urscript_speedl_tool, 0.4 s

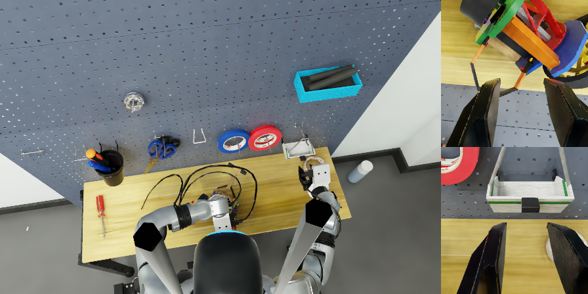R 289 955 384, -18 40 90, 98 2 19, 35. L 3 1002 281, 2 94 34, -98 9 -18, 37. Camera 1128, 1 90 43, 100 -1 0

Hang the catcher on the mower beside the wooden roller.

speedl(in_tool([0.001, 0.000, 0.000, -0.01, -0.01, -0.01]), a=5) # right
rq_move(147) # right
speedl(in_tool([0.006, 0.001, 0.006, -0.22, 0.18, -0.67]), a=5) # left
rq_move(149) # left
